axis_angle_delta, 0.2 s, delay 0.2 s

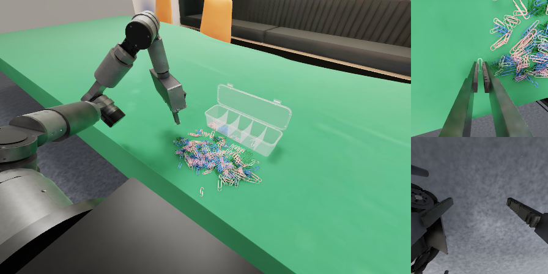R 180 -379 -498, 10 -5 -99, 5 -100 6, 92. L 498 417 58, 12 -4 -99, -42 -91 -1, 7. Base. Head 35 42. Camera 130 32 447, 61 43 -67, 57 -82 0

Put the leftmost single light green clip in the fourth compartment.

right position: 0.0 0.0 0.0
left position: -0.1 0.1 2.0; rotation: -0.16 -0.27 0.95 12.8; gripper: 0.4
base: 0.0 0.0 0.0
head: -0.1 0.0
